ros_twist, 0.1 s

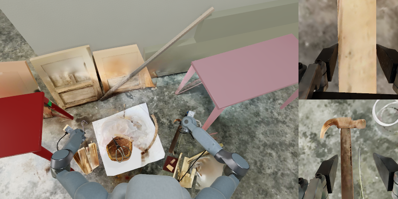R 543 -258 158, 27 -10 -96, -34 -94 0, 51. L 464 652 22, 27 43 -86, 86 -51 1, 50. Camera 67 22 1544, 44 1 -90, 5 -100 2

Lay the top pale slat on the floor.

right_twist: {linear: {x: 0.000, y: 0.000, z: 0.000}, angular: {x: 0.00, y: 0.00, z: 0.00}}
right_gripper: {position: 0.052}
left_twist: {linear: {x: -0.002, y: -0.007, z: -0.013}, angular: {x: 0.00, y: 0.00, z: 0.00}}
left_gripper: {position: 0.036}
